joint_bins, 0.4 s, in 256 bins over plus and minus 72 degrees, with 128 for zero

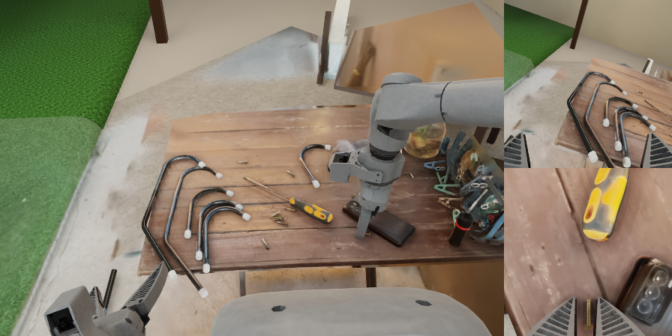R joints 28 -35 -119 -81 51 -53 45, 562 -209 16, 1 3 -100, 94 -35 0, 18. L joints 141 -18 -9 -166 -16 31 -10, 350 264 148, 92 2 -39, 15 -94 30, 119. Camera -75 39 769, 76 0 -65, -2 -100 -3

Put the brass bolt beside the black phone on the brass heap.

128 128 128 128 128 128 128 27 128 128 128 128 128 128 128 253
